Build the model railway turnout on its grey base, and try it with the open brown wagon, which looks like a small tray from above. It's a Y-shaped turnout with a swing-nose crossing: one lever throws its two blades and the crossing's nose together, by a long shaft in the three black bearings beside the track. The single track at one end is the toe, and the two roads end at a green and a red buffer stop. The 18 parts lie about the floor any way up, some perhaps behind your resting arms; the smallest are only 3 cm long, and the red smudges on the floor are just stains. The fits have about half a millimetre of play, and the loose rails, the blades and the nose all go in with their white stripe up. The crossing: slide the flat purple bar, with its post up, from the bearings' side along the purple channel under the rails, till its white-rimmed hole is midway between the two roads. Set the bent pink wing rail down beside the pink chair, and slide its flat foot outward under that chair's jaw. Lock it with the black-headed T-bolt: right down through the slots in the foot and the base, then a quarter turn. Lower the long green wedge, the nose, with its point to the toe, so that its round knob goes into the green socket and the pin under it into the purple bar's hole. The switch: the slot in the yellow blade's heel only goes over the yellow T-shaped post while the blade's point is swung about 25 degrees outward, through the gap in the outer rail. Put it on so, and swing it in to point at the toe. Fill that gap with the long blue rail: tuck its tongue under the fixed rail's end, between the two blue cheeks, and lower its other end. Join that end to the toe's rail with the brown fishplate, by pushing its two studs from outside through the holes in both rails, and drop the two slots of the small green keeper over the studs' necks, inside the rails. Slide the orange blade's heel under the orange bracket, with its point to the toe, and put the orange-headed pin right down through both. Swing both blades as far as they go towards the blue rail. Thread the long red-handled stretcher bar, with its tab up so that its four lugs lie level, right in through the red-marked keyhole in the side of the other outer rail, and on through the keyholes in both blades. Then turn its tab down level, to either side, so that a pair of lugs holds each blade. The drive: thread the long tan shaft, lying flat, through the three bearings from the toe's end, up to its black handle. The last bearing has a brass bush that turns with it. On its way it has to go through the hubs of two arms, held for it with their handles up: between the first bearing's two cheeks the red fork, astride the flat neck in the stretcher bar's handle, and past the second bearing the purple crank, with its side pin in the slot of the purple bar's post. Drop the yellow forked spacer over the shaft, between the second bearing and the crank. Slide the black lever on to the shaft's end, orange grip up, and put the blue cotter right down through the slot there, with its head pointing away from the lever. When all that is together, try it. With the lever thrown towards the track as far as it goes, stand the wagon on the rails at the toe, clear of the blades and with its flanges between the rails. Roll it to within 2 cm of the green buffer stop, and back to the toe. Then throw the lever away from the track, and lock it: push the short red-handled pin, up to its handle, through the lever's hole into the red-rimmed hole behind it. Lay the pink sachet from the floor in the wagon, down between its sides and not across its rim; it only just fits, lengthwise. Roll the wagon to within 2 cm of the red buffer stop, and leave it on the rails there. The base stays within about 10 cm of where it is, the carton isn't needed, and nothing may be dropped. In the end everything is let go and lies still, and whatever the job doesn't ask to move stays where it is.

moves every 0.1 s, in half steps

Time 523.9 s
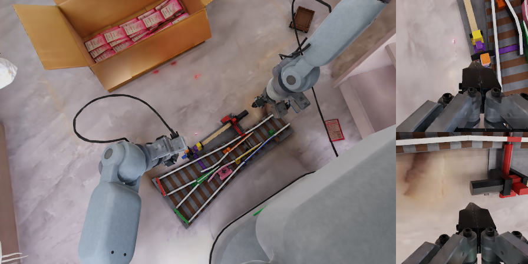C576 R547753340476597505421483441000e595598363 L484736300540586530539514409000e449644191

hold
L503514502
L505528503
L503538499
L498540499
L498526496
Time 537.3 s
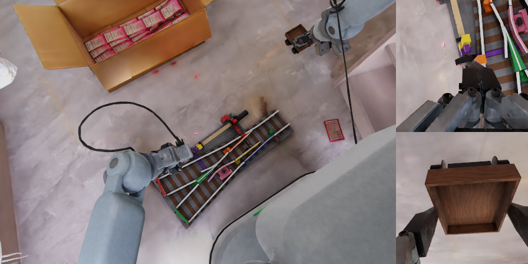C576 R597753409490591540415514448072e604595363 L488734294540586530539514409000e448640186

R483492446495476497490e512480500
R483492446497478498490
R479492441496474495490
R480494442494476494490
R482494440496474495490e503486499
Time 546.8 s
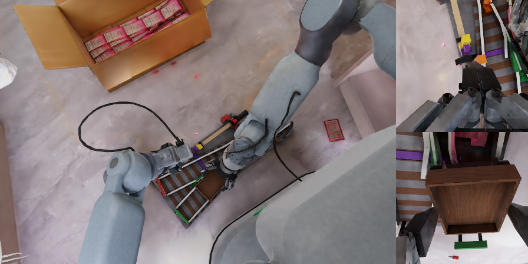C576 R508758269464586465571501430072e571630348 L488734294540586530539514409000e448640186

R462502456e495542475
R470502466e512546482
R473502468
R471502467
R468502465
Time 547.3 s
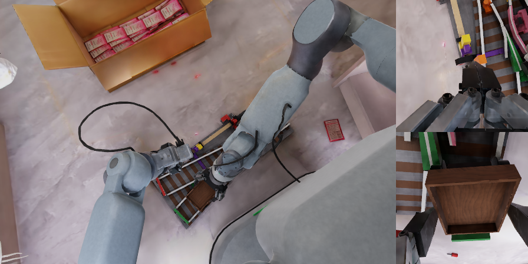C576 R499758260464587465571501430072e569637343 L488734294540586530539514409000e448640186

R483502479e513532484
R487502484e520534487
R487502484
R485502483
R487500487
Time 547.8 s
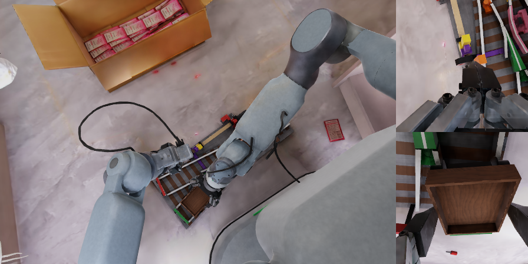C576 R495758255464586465571501430072e570642340 L488734294540586530539514409000e448640186

R490500489e510522488
R492500490e515524488
R490500489
R489500491
R491500492
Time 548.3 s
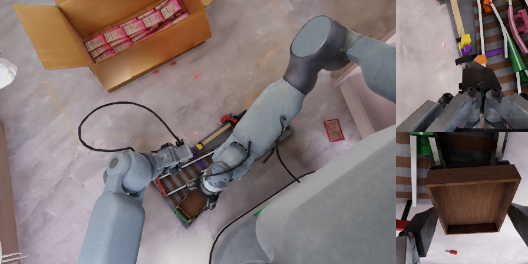C576 R493758253464587465571501430072e570645338 L488734294540586530539514409000e448640186

R496500495
Re508510495
Re508510495
hold
hold
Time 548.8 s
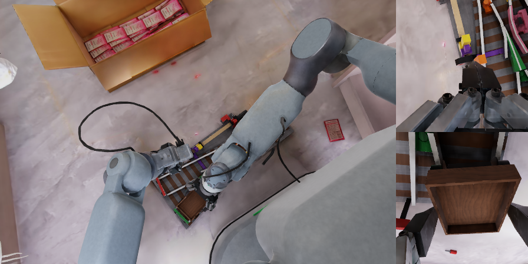C576 R492758253464587465571501430072e571646337 L488734294540586530539514409000e448640186

hold
hold
R507500507
R513500516
R526502526
R533502533
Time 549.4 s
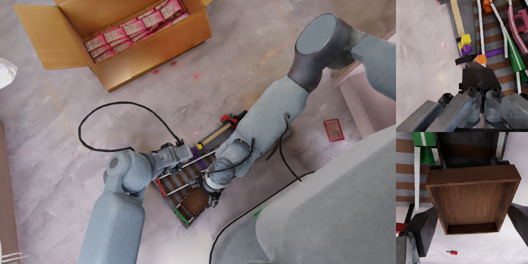C576 R496758256464586465571501430072e574645340 L488734294540586530539514409000e448640186

R545502544
R553502551
R535502535
R535502535
R545502544e543482526
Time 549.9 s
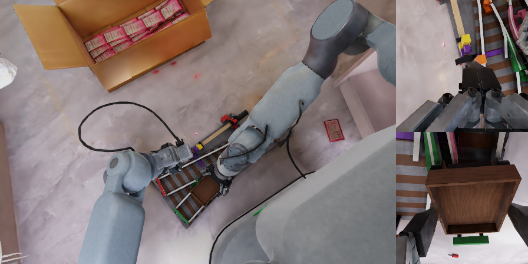C576 R505758266464586465571501430072e582641346 L488734294540586530539514409000e448640186

R535502535
R533502533
R545502544
R536502536
R535502535
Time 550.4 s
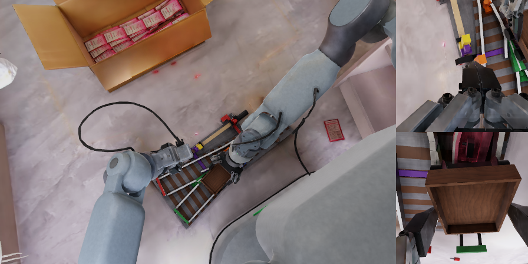C576 R514758275464586465571501430072e591636351 L488734294540586530539514409000e448640186

R544502543
R535502535
R530502531
R533502533
R535502537e516472515
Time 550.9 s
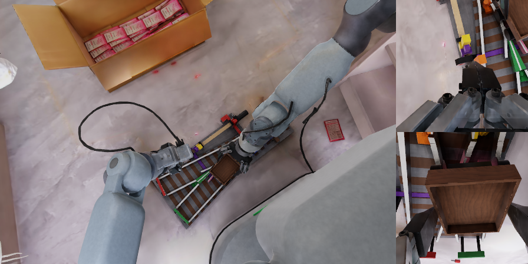C576 R522758283464586465571501430072e598632354 L488734294540586530539514409000e448640186

R522502521e502480511
R519502519
R519502519
R519502519
R515502517
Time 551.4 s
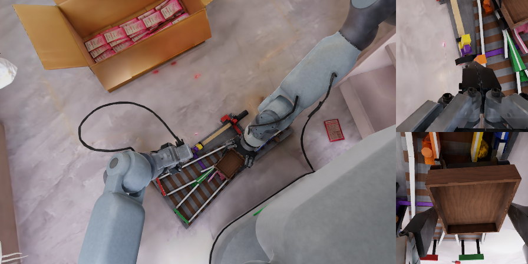C576 R526758287464586465571501430072e600628356 L488734294540586530539514409000e448640186

R513502516
R512502515
R513502513500502500490
R515502514500504500490
R511502512
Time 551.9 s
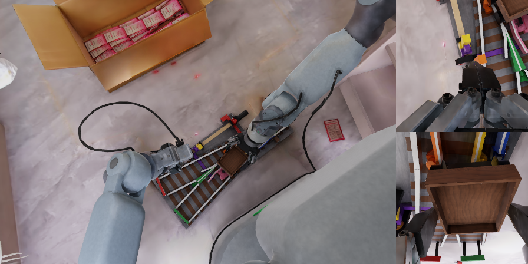C576 R528758290463586465570501429072e603627357 L488734294540586530539514409000e448640186

R506502506
R503502502
R503502502
R503502502
R503502502
hold
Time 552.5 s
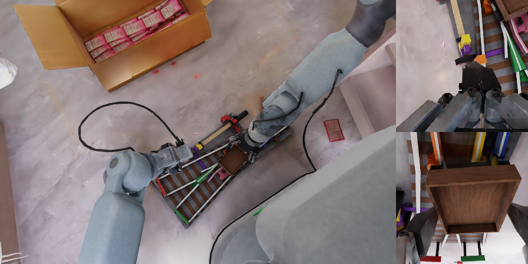C576 R529758290463586465570501429072e602626357 L488734294540586530539514409000e448640186

hold
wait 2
Re473486504
Re447472508
Re434466507
R503502502e433466504
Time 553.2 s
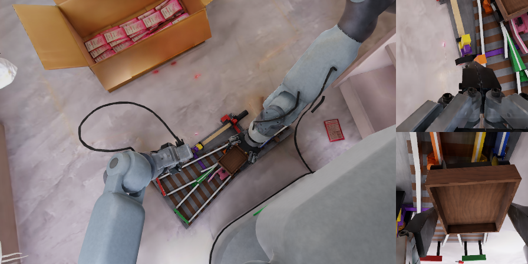C576 R528758290463586465569501428072e593622358 L488734294540586530539514409000e448640186

R503502502e431468500
R503502502e431468496
R503502502e431470493
R503502502e431472489
R503502502e432474484
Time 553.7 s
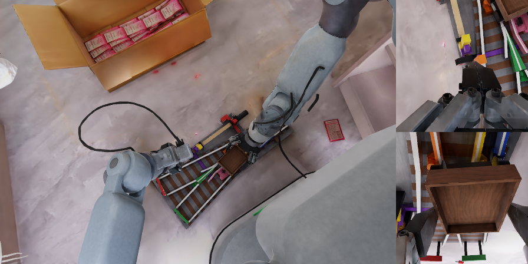C576 R528758290463586465569501428072e577614357 L488734294540586530539514409000e448640186

R503502502e431476481
R503502502
R503502502
hold
hold
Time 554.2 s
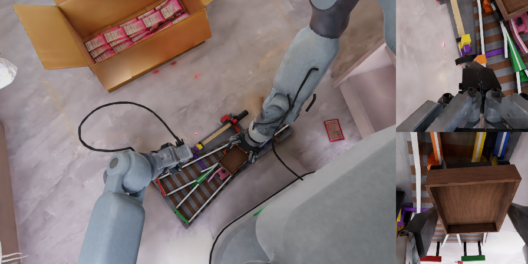C576 R529758291463586465570501429072e570612355 L488734294540586530539514409000e448640186

hold
R507502507500502500490
R513504513
R525504524500506500490e557510518
R533504531501510498490e571510522
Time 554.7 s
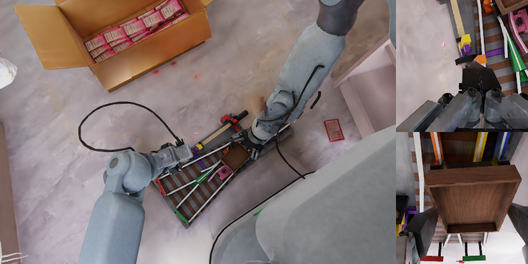C576 R532758294462586466568501427072e576612357 L488734294540586530539514409000e448640186

R543504540501510498490
R548504543
R557504549
R557504549
R557504549
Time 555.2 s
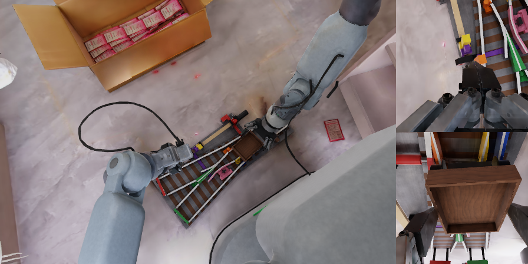C576 R543758304460586467566501425072e587609360 L488734294540586530539514409000e448640186

R557504549
R557504549
R557504549
R557504549501508498490
R557504549501512498490
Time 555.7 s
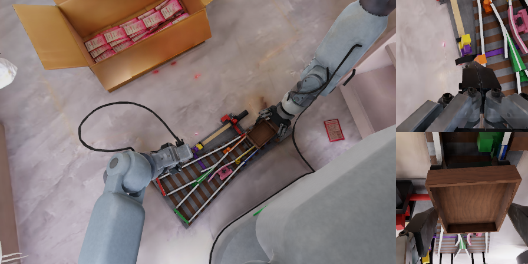C576 R556758315459586468563501423072e596606362 L488734294540586530539514409000e448640186

R536504528501508498490
R531504525501506498490
R535502527501506498490
R540502531501508498490
R522504517
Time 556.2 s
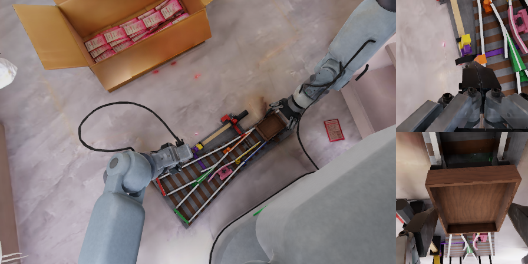C576 R564758322458586471558501419072e603605363 L488734294540586530539514409000e448640186

R517502514
R519502515
R521502516
R516502513
R512502510
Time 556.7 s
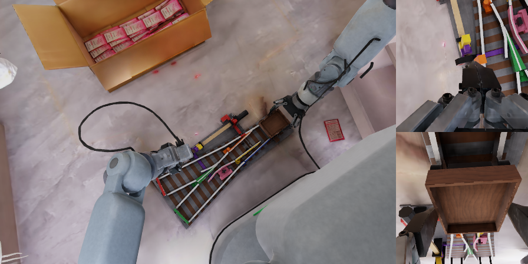C576 R568758324458586471558501419072e605604363 L488734294540586530539514409000e448640186

R512502510e520500499
R514502511e523500498
R511502512
R506502506
R502502504
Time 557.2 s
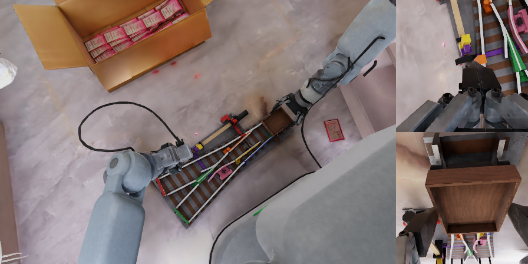C576 R570758326458586471558501419072e609604363 L488734294540586530539514409000e448640186

hold
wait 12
R502500501
R502500501500500500514
R500500500500500500512
R500500500500500500510
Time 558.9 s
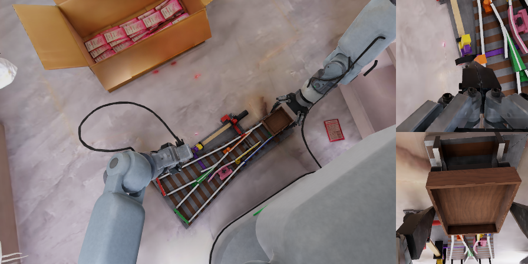C576 R571759326458586471558501419081e609604363 L488734294540586530539514409000e448640186

R497498498
R497498498
R497498498
R497498498
R500480500
R504462505
R507452504
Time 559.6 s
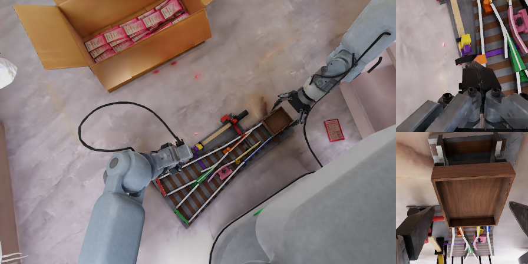C576 R572754327458586472558501419083e611600363 L488734294540586530539514409000e448640186

R507452504
R504470501e524472499
R501488498e517490499
R496496495
R493496496
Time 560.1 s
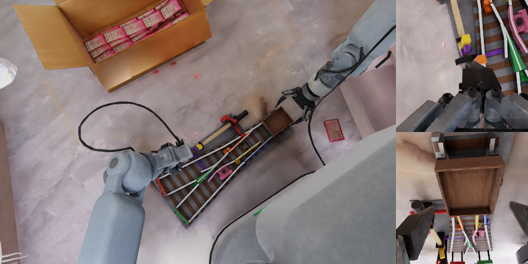C576 R573749328458586471558501419083e614595363 L488734294540586530539514409000e448640186

R495498497
R495498497
R497498498
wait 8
L507506493
L511512486
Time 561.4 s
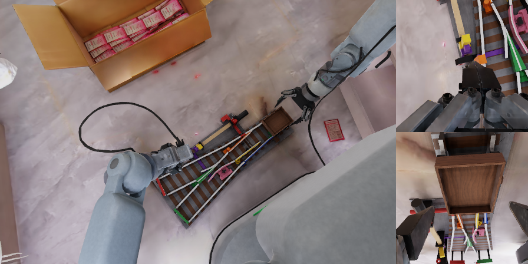C576 R573749328458586471558501419083e614595363 L488735294540586531539514409000e449640186

L515514484
L514510485
L513508487
L510508488
L510508488
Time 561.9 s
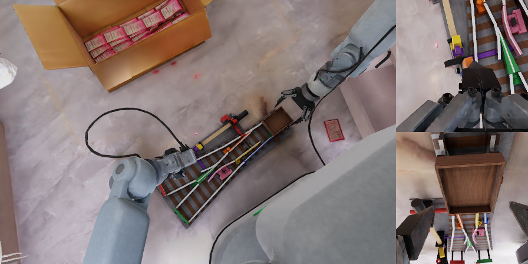C576 R573749328458586471558501419083e614595363 L490737291540586530539514409000e449640184

L512508489
L510506492
L506502494
hold
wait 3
L503514502
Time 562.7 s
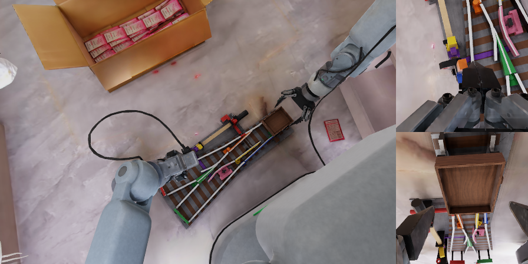C576 R573749328458586471558501419083e614595363 L492738290540586530539514409000e450640183

L505528503
L506538502
L503538502
L502524501
L500510500
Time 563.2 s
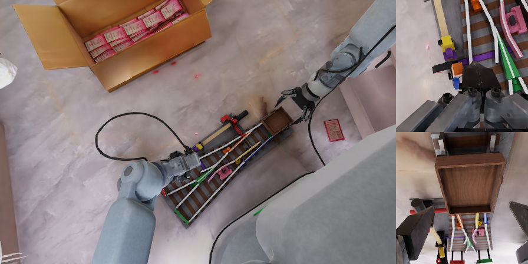C576 R573749328458586471558501419083e614595363 L493744290541586530538514409000e451643185

L491502506
L489500510
L489498514
L490496515
L489496517
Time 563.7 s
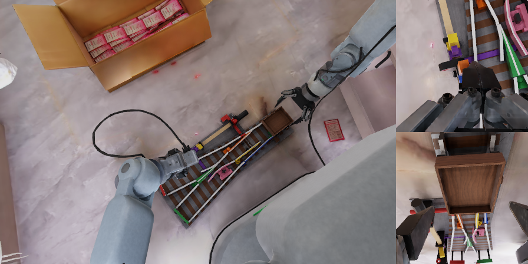C576 R573749328458586471558501419083e614595363 L492744292541586530538514409000e451644186

L487496516
L487496516
L487496516
L489496517
L489496517
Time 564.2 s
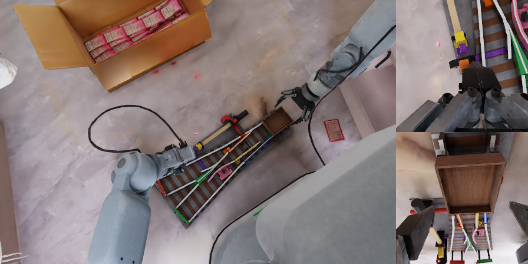C576 R573749328458586471558501419083e614595363 L489743295540586530538514409000e451645189

L487498516
L487500516
L487500516
L489500517
L486500517
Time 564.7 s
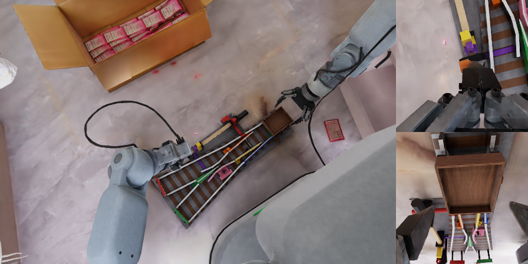C576 R573749328458586471558501419083e614595363 L487743298541586530538514409000e451646191

L486500517
L487500516
L487500516
L491500511
L496500507
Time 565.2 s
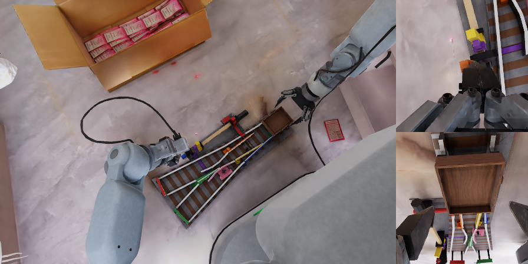C576 R573749328458586471558501419083e614595363 L485743301540586530538514409000e451647193

L499500502
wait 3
L501500498
L504498493
L501480491
L497462493
L494452498
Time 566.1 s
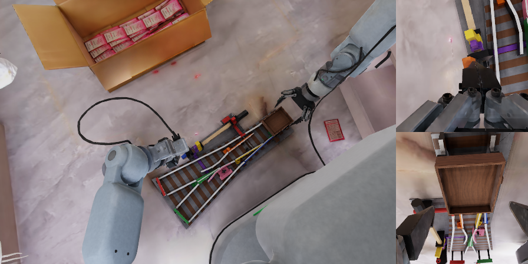C576 R573749328458586471558501419083e614595363 L485739299540586530539513409000e450645191

L495452497
L497470501
L499486502e504504498
L502496501e506508499
L505498503
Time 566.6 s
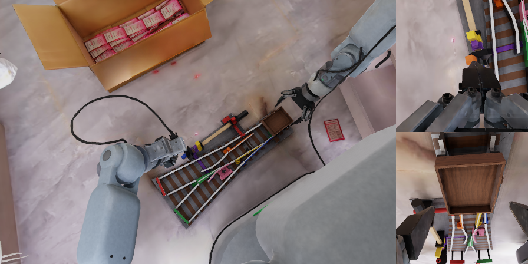C576 R573749328458586471558501419083e614595363 L483734299540586530539514409000e449643190

L506498502
L504498501
L504498501
L504498501
L504498501
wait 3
L484506477498492499500
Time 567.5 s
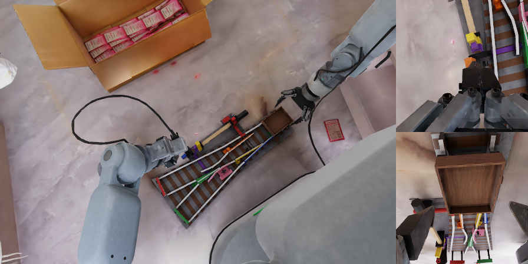C576 R573749328458586471558501419083e614595363 L484734299540586531540514409000e449642189

L467512452498484499500
L454520435496480499500
L473514456498488499500
L473512456498490499530
L466512447499484497530
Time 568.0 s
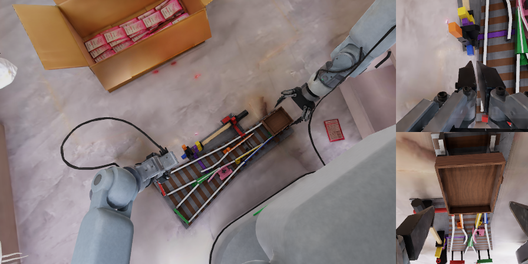C576 R573749328458586471558501419083e614595363 L476737287537586536552513415014e449634179

L455520433497482498524
L473516454496488499508
L467516455497488501500
L460516448498484499500
L453522429496480499500
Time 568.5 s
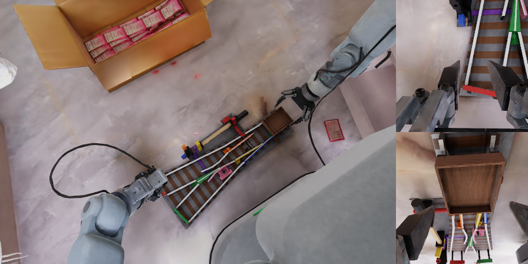C576 R573749328458586471558501419083e614595363 L468740275534585540563511423030e448624172

L468516450497486501500
L468518450497488498500e502474482
L461516446499484497500e502470482
L448524430496480499500
L466518449496488499500
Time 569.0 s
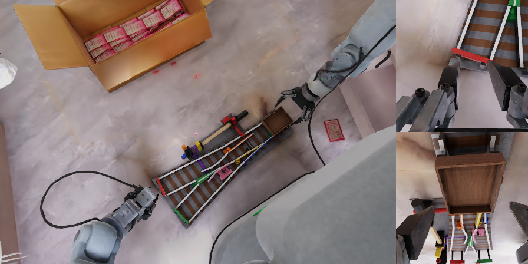C576 R573749328458586471558501419083e614595363 L460744263530585543573509432030e447615167

L467516452497488501500
L458516447498484499500
L450524430496482499500
L463516450497486501500
L466516449497488501500
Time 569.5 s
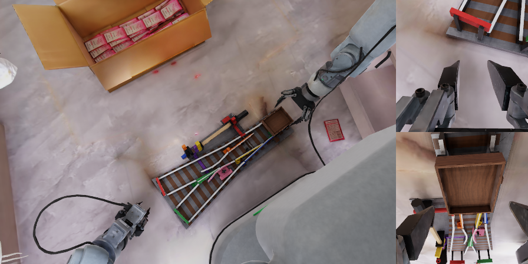C576 R573749328458586471558501419083e614595363 L453747252525585546581508442030e446608167

L459516445498484499500
L449522428496480499500
L464516448494488501500
L467516448496488499500
L459516445498484499500
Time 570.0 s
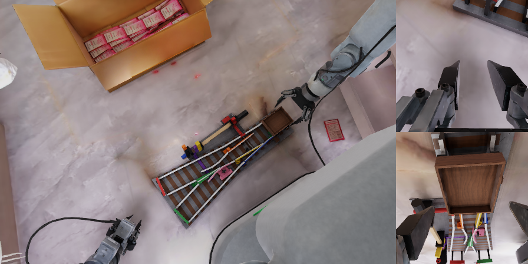C576 R573749328458586471558501419083e614595363 L445750241520585549588506453030e445605167

L451524425496482499500
L466516447496488499500
L464516448496488499500
L459516445498484499500
L451522428496480499500
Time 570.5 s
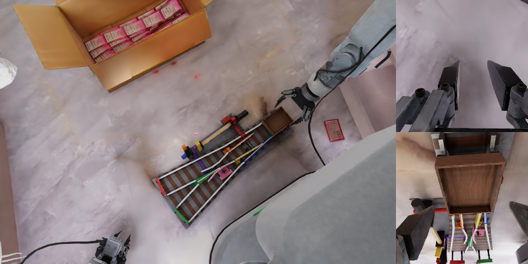C576 R573749328458586471558501419083e614595363 L435754228515585551594504465030e446605166

L468516446496486499500
L469514449497488501500
L463516443498484499500
L454522427497480498500
L466516449497488501500e518516483
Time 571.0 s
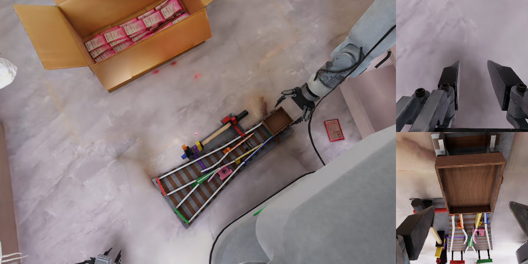C576 R573749328458586471558501419083e614595363 L428757216510585551597502478030e448607164

L466514449497488501500e518518483
L457514446498482499500
L450518434497482501500
L464512453497488501500
L466508464499488502500
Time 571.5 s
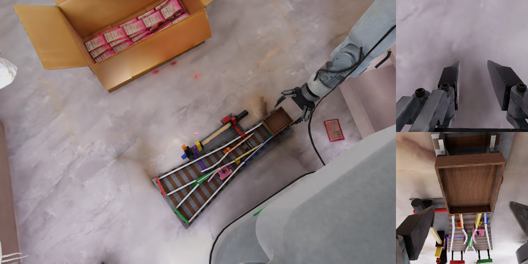C576 R573749328458586471558501419083e614595363 L421761204505586551599501490030e453612160

L469506468499488502500
L472508465497490501500
L475506472500492500500e515518491
L476504478500494500500e515518491
L480504480
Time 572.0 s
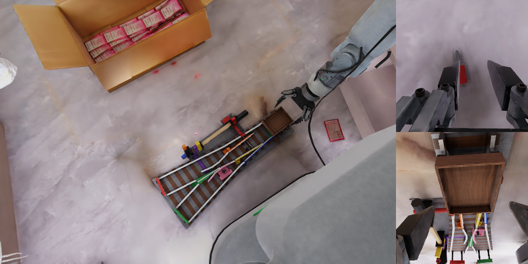C576 R573749328458586471558501419083e614595363 L417762198502586551600500496030e456616159

L480502482499496502500
L484502485499494502500
L485504486
L487504484500496500500
L489502488
